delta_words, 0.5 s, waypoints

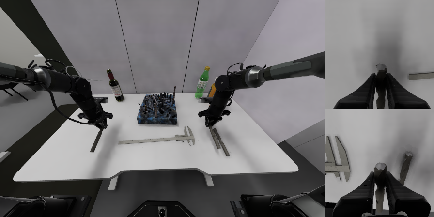R 239 379 288, -2 99 -11, 99 3 10, 16. L -300 373 273, 0 100 -4, 100 0 -3, 16. Camera 456, 0 68 73, 100 0 0

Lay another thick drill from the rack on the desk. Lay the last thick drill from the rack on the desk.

R right 17 down 43 near 10 tipnear 10 cw 3 tipright 2 close 16 L left 12 down 47 near 11 tipnear 10 ccw 2 close 16
